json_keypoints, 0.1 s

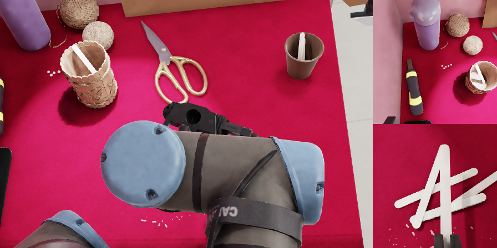R 260 42 63, 32 -12 -94, -32 -95 1, 9. L 370 364 409, 45 -1 -89, 3 -100 3, 87. Camera -1 -2 700, 50 9 -86, 5 -100 -8
{"right": {"points": [220.9, 55.9, 175.8, 264.4, 55.5, 63.1, 255.2, 28.4, 63.3]}, "left": {"points": [316.0, 365.6, 516.3, 372.0, 310.7, 410.8, 369.0, 418.1, 408.0]}}

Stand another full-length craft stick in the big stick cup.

{"right": {"points": [208.2, 61.1, 212.9, 250.2, 57.0, 100.1, 243.8, 38.1, 100.2]}, "left": {"points": [316.0, 365.7, 516.4, 372.0, 310.7, 410.8, 369.0, 418.2, 408.0]}}
